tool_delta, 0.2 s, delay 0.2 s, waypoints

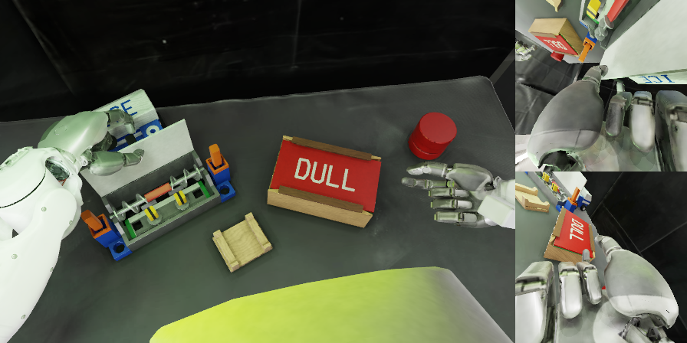R 269 651 312, -96 4 26, -2 -100 8, 26, tips -47 -76 198, -44 -110 198, -25 -78 96, -5 -80 91, 14 -87 81. L -217 619 361, 41 85 33, -41 -15 90, 34, tips -48 74 196, -47 116 197, -26 76 99, -5 79 94, 13 84 83. Camera 784, 0 90 44, 100 0 0

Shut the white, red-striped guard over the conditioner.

R500500500500500500501t500499500i500501500r500500500 L501475504488501507499t500499500i500499500r500500500
